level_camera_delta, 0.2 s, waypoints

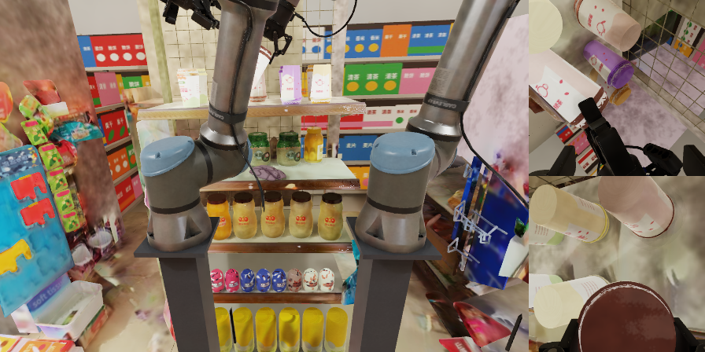R -15 -45 984, -47 86 21, 87 49 -3, 75. L -113 -154 975, 80 45 39, 3 -68 73, 88. Camera 112, -1 36 93, 100 3 0

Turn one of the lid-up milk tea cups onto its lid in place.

R505486499491509518460 L500500500500500500500
